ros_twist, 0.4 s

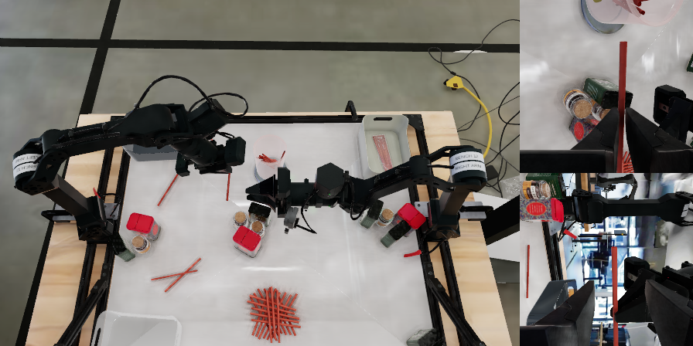R 37 38 202, 2 100 -3, 0 3 100, 33. L 95 96 209, -3 -49 -87, -5 -87 49, 4. Camera -305 13 1049, 42 0 -91, 0 -100 -1

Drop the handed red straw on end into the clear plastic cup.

right_twist: {linear: {x: 0.015, y: 0.056, z: 0.043}, angular: {x: 0.00, y: 0.00, z: 0.00}}
right_gripper: {position: 0.034}
left_twist: {linear: {x: -0.012, y: -0.056, z: 0.042}, angular: {x: -0.32, y: 0.04, z: 0.12}}
left_gripper: {position: 0.000}
